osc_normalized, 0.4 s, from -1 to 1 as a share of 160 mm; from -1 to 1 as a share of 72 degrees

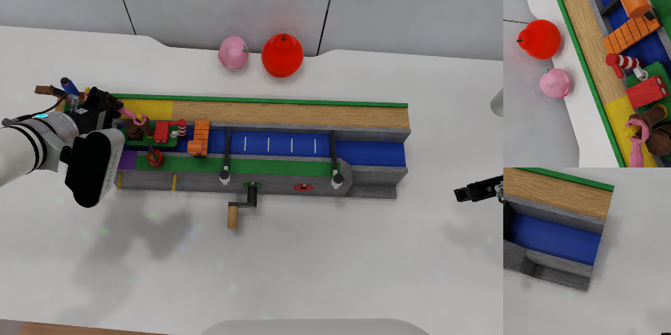R 342 -275 170, 20 7 -98, 34 -94 0, 39. L 448 281 162, 68 -18 -71, -65 29 -70, 10. Camera 112 40 771, 38 2 -93, 6 -100 0

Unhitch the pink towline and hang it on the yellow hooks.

[0.000, 0.000, 0.000, 0.000, 0.000, 0.000, -0.29, 0.001, 0.006, 0.059, 0.000, 0.000, 0.000, 1.00]
